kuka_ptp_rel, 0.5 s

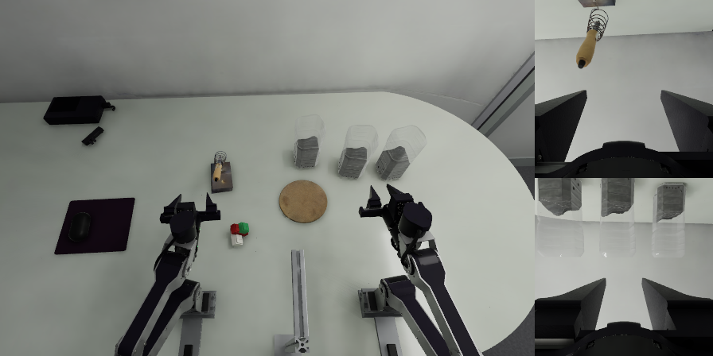R joints 9 31 27 -14 5 1, 268 -263 261, 95 7 -30, -8 100 0, 45. L joints -15 34 19 -4 -20 -3, 275 281 209, 95 9 -31, -8 100 6, 77. Camera -127 41 989, 51 2 -86, 0 -100 -2

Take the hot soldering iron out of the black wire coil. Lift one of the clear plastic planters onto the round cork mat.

R: PTP_REL {A1 4.59, A2 23.54, A3 13.09, A4 1.71, A5 3.76, A6 2.85}
R: GRIP(43.8)
L: PTP_REL {A1 -1.26, A2 15.94, A3 15.82, A4 -13.23, A5 1.01, A6 -7.03}
L: GRIP(69.0)
